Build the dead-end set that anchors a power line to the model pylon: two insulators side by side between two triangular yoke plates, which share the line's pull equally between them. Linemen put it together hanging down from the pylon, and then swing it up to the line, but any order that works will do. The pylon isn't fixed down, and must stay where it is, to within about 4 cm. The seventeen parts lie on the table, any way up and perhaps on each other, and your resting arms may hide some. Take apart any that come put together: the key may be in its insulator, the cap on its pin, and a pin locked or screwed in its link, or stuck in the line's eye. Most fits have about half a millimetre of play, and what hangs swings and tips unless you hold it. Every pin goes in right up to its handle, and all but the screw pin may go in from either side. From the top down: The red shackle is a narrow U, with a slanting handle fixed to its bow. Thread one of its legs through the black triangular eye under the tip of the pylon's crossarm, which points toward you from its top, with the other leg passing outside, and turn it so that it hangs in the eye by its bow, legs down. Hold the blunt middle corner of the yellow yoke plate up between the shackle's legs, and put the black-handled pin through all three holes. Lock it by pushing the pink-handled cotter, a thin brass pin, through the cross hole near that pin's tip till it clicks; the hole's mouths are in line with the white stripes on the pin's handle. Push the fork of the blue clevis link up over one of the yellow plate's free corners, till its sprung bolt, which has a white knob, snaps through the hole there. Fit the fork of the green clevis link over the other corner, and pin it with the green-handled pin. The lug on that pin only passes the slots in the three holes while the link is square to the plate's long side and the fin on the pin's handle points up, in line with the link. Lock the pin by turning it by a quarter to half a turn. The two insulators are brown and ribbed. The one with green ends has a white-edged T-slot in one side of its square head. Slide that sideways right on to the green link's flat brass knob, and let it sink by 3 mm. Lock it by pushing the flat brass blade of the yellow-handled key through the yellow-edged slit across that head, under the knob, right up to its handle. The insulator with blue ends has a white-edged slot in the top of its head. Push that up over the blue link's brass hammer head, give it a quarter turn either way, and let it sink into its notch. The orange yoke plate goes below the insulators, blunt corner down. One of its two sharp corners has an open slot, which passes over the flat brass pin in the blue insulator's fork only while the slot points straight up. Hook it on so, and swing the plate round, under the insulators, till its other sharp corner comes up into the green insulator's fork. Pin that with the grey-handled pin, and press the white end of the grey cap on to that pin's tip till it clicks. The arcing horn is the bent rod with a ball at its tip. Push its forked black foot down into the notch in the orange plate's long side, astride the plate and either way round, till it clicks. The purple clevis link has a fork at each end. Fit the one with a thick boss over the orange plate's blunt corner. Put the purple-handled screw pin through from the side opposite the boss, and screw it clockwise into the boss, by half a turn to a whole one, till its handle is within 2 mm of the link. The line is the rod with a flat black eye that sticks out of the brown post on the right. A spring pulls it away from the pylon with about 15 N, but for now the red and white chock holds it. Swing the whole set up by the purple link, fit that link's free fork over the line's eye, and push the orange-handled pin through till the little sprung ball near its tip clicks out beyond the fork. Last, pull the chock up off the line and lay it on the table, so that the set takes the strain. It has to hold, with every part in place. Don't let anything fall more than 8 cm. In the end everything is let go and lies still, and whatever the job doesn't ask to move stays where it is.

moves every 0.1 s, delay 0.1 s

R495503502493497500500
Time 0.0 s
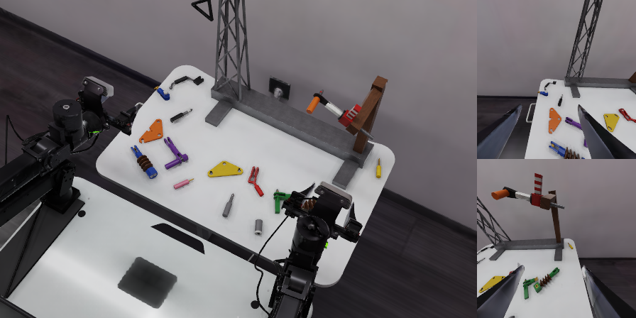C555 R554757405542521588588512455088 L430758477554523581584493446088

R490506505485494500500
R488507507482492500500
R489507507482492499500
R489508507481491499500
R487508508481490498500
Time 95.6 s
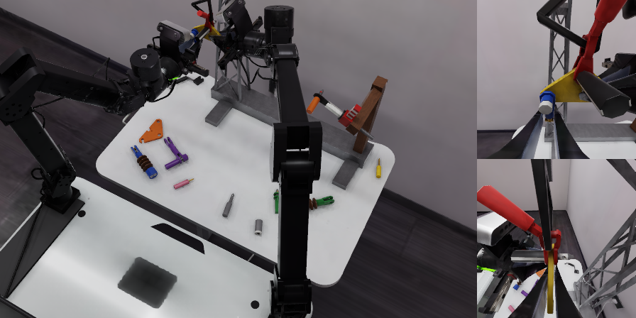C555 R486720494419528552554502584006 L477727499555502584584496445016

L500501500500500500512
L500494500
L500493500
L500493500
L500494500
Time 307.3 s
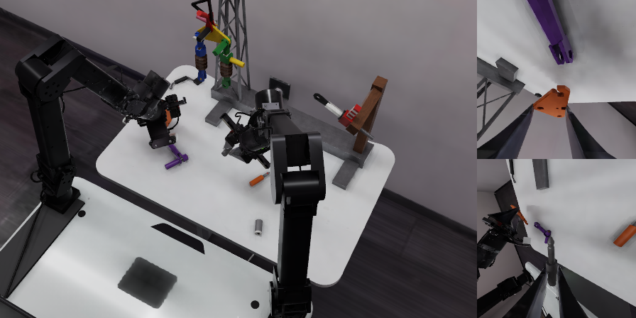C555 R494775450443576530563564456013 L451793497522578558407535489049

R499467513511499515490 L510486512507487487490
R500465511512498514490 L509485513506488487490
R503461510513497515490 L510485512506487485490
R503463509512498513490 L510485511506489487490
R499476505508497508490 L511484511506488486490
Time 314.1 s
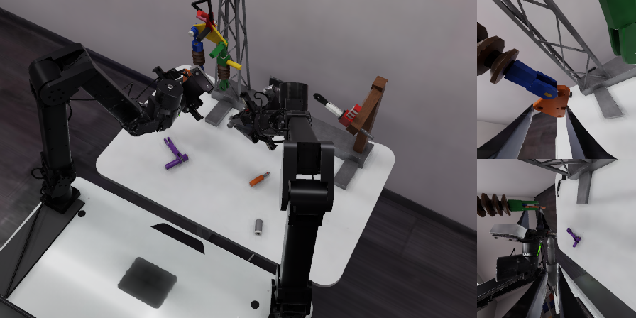C555 R497759457427552544543585471014 L468763502526526593561570463049

hold
hold
hold
hold
hold
hold
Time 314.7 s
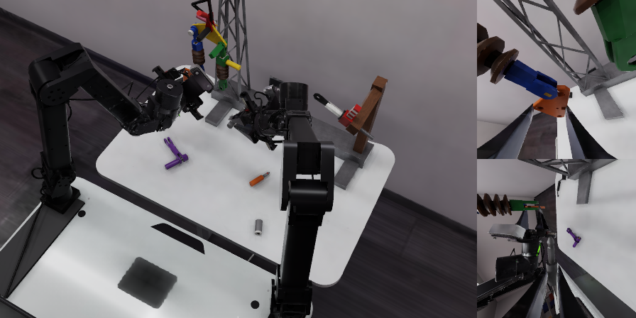C555 R497759457427552544543585471014 L468763502526526593562570463049

hold
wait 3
L500505500
L500511500
L500515500
L500515500
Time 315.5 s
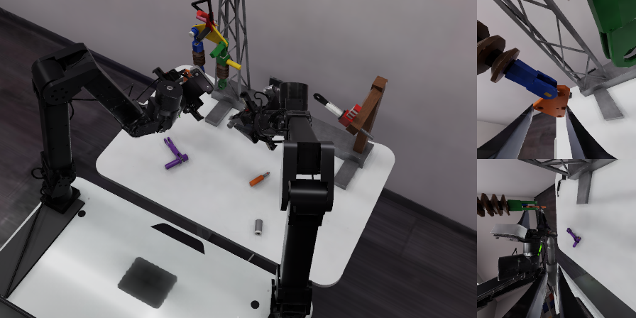C555 R497759457427552544543585471014 L468765502526525593562569464049

L500510500
L500510500
L500511500
L500512499
L500510499
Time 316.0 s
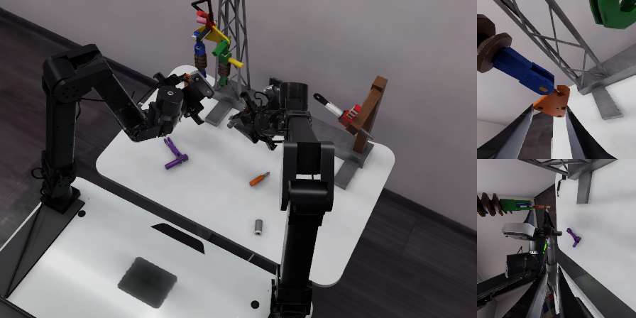C555 R497759457427552544543585471014 L468769502526525593563569464049

L500505499
L500502499
hold
L500502500
L500503500
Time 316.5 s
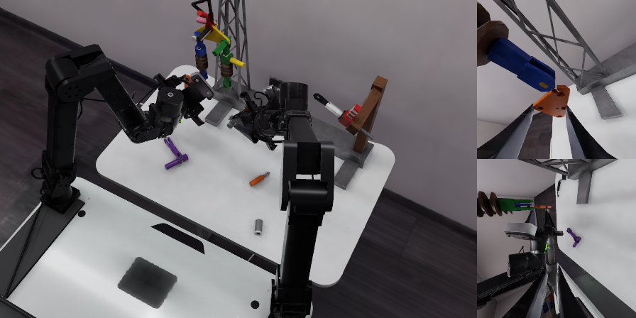C555 R497759457427552544543585471014 L468769502526525593563569464049

L500503500
L500503499
L500503499
L500502500
hold
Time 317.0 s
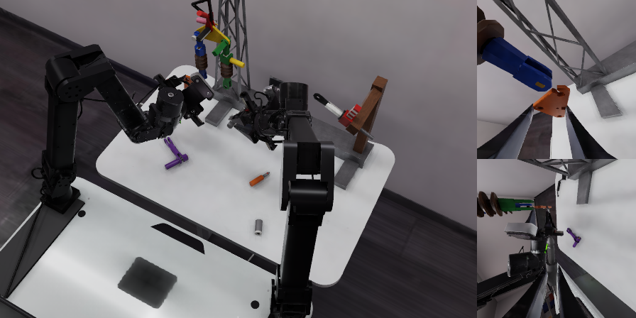C555 R497759457427552544543585471014 L468770502526526593562570464049

hold
hold
hold
hold
hold
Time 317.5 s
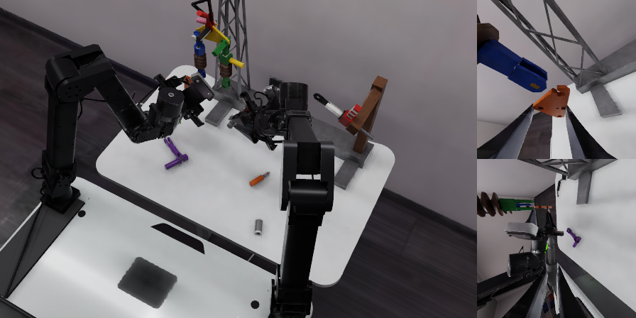C555 R497759457427552544543585471014 L468770502526526593562570463049

hold
hold
hold
hold
hold
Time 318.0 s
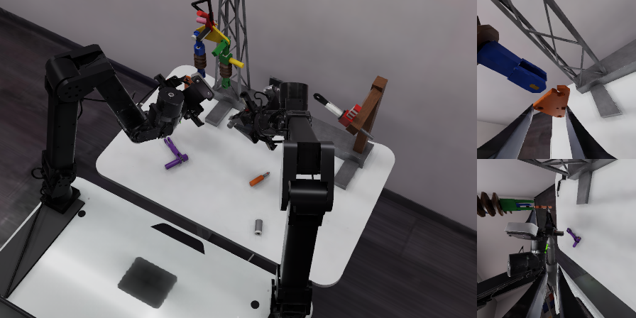C555 R497759457427552544543585471014 L468770502526526593562570463049

hold
hold
hold
hold
hold
hold
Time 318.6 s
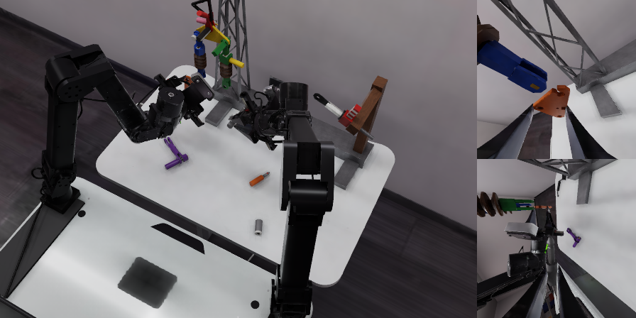C555 R497759457427552544543585471014 L468770502526526593562570463049

hold
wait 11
L498498501
L496495502499500500490
L497496502
hold
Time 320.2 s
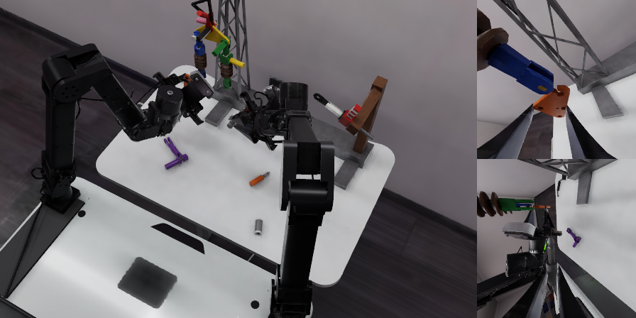C555 R497759457427552544543585471014 L467768503526526593562569463049

L499502499
hold
hold
hold
hold
L501500499
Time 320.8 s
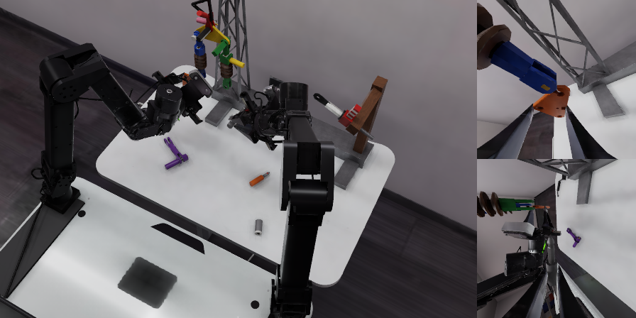C555 R497759457427552544543585471014 L467769503526527593562569463049

L501499498500499500490
L501499499
hold
L499499501
hold
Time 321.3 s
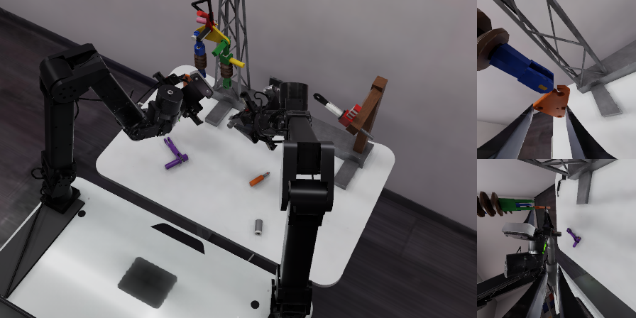C555 R497759457427552544543585471014 L467769502526527593562569462049

hold
hold
hold
hold
hold
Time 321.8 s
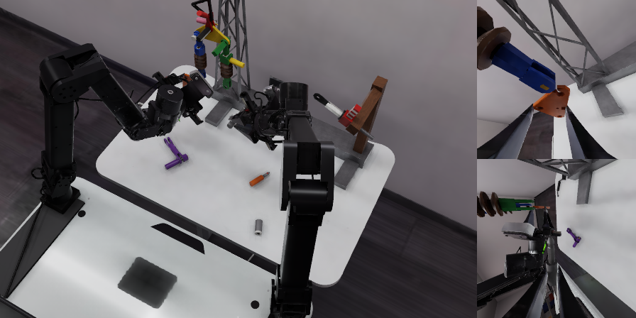C555 R497759457427552544543585471014 L467768502525527593562569463049

L501498500
L501497500
L501497500
L500497500
L500496500
L499496499
L499494499
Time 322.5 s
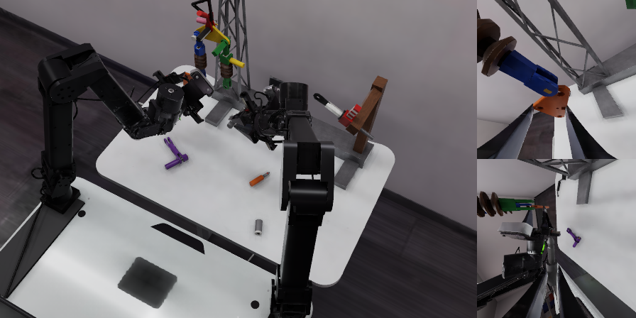C555 R497759457427552544543585471014 L468767502525526593562569464049

L499493500
L500492500
L500492500500500499490
L499492500
L499492500
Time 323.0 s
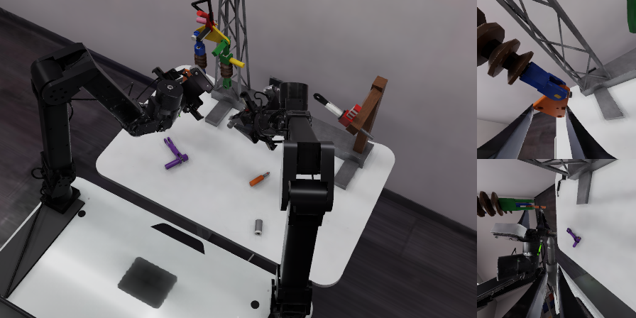C555 R497759457427552544543585471014 L468764502525526593563569464049

L500495500
L500498500
hold
hold
hold
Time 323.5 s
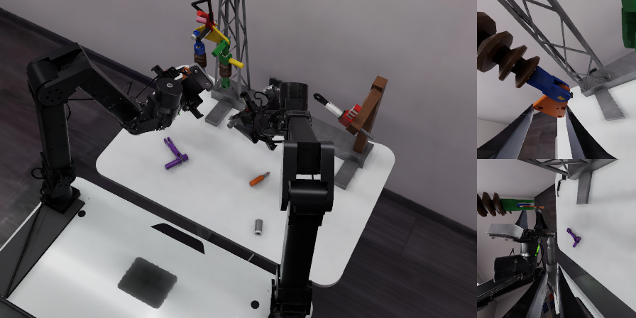C555 R497759457427552544543585471014 L468762502525526593563569464049

hold
hold
hold
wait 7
L501502499496500494490
L503504499492501488490
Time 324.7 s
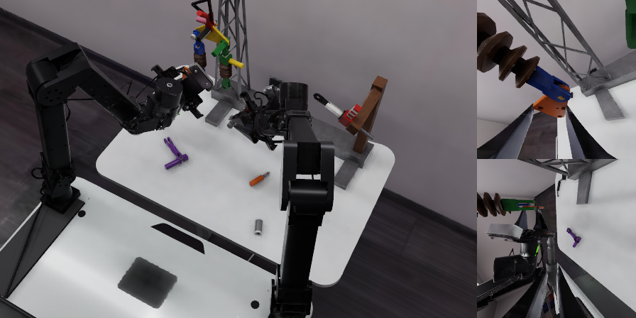C555 R497759457427552544543585471014 L467762502526526593564568463049

L504506498489501483490
L504507498489501481490
L505507498488501481490
L505507497488501480490
L505508496488501480490
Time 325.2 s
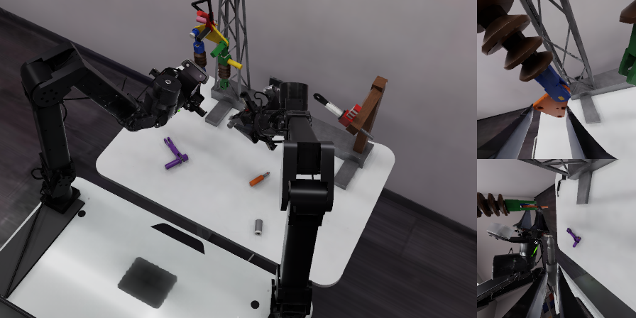C555 R497759457427552544543585471014 L470765501535533587579539453049

L505507496488501481490
L505506496488501481490
L506505496488501480490
L506505495488501480490
L507504496488500480490
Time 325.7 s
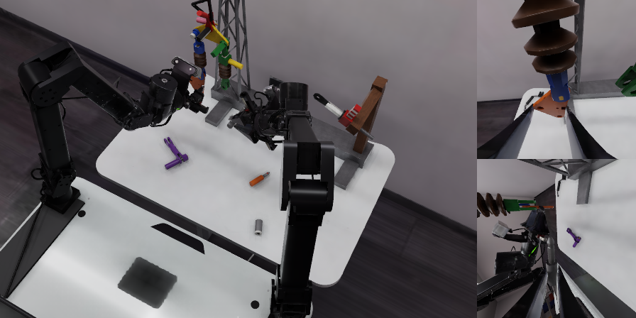C555 R497759457427552544543585471014 L473767499545537581585509448049

L507504496488500480490
L506504495488501480490
L507504495489501481490
L507503495489501481490
L507502496488501481490
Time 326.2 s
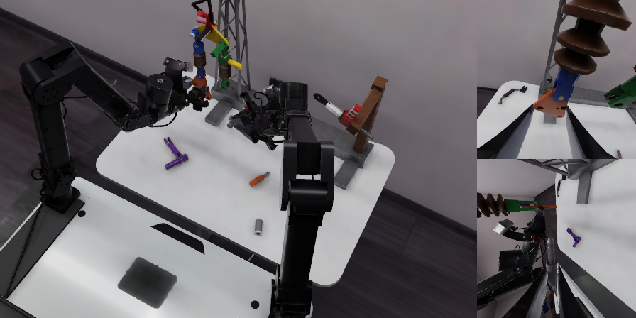C555 R497759457427552544543585471014 L476768497557535575582471451049

L508501495488501480490
L507501495488501480490
L507500495488501480490
L507499495489501480490
L507499495489501481490
